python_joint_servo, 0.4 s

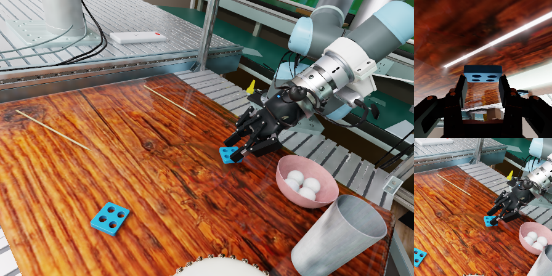R joints 17 -111 146 -152 -117 -133, 389 71 53, 53 -31 -79, 57 82 6, 45. Camera 753 242 364, -66 -45 -60, -67 71 21
arm.servo_j([0.291, -1.929, 2.547, -2.660, -2.040, -2.315])
arm.gripper.move(0.045)

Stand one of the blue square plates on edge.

arm.servo_j([-0.164, -1.790, 2.158, -2.092, -1.426, -2.217])
arm.gripper.move(0.034)
